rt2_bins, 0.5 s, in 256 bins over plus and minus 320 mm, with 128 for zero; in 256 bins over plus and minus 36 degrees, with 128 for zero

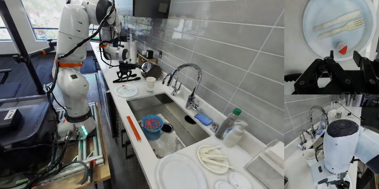R 366 399 264, 1 0 -100, -100 2 -1, 52. Camera 110 -593 801, 34 75 -56, 93 -38 6

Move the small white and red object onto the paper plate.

0 128 128 141 129 127 128 105
